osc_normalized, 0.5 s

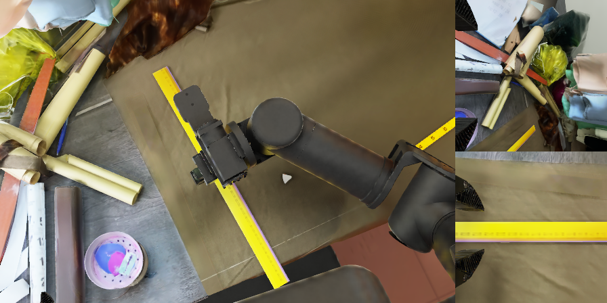R 356 -33 56, 10 2 -99, 10 -99 -1, 50. L 260 343 266, 77 -19 -60, -25 -97 -1, 105. Camera 154 30 1158, 20 -9 -98, -40 -92 0

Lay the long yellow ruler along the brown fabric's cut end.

[-0.010, -0.006, -0.053, 0.007, 0.044, -0.003, 0.05, -0.006, -0.008, -0.050, 0.011, 0.038, -0.012, -0.23]
